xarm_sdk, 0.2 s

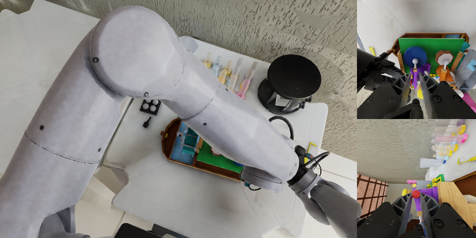R 400 -131 199, 46 89 0, 1 0 -100, 13. L 357 -103 220, 39 0 -92, -4 100 -2, 17. Camera 100 12 897, 37 13 -92, 34 -94 0
right.set_servo_cartesian([400.3, -131.2, 198.9, -89.7, -0.4, -27.7])
right.set_gripper_position(135)
left.set_servo_cartesian([357.2, -103.3, 220.1, -178.8, 22.8, -177.0])
left.set_gripper_position(174)

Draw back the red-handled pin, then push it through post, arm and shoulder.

right.set_servo_cartesian([400.0, -130.0, 198.8, -89.7, -0.3, -27.4])
right.set_gripper_position(260)
left.set_servo_cartesian([349.3, -102.1, 245.4, -175.7, 23.4, -172.1])
left.set_gripper_position(165)
